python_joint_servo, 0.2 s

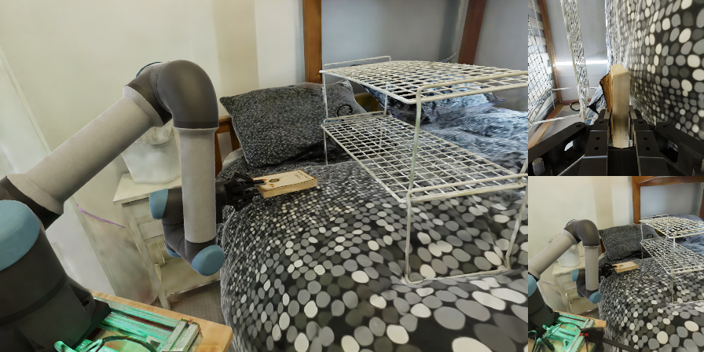R joints -206 -25 127 -275 -112 96, 509 -199 54, 67 -74 -11, -4 12 -99, 16. Camera -144 -516 424, 83 37 -42, 36 -93 -12
arm.servo_j([-3.592, -0.438, 2.212, -4.794, -1.951, 1.668])
arm.gripper.move(0.016)

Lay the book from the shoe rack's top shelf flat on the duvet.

arm.servo_j([-3.594, -0.394, 2.187, -4.813, -1.950, 1.667])
arm.gripper.move(0.000)
